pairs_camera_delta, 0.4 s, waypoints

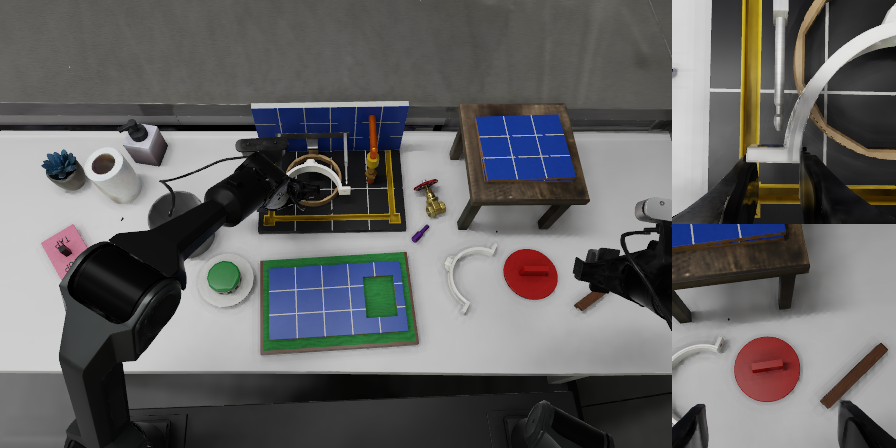R 360 47 603, 9 -20 98, 99 14 -7, 57. L -110 -52 884, -3 6 100, 100 -3 3, 21. Camera 849, 0 -42 -91

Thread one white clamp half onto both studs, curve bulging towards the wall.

R: position x=+0 y=+0 z=+0 grip=+1 | L: position x=+2 y=-4 z=-7 rotation rx=+3.0 ry=+1.0 rz=+0.1 grip=-21
